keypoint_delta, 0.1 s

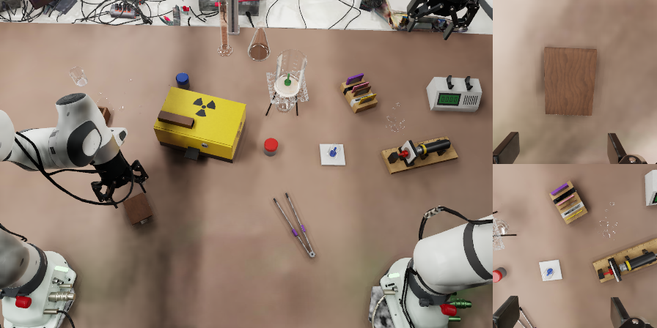R 468 732 728, -9 99 -8, 98 8 -16, 88. L -313 1077 411, 22 91 -36, 85 0 52, 85. Camera 1184, 2 90 44, 100 -2 0

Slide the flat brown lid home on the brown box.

R500500500 L501503500495500496502500502
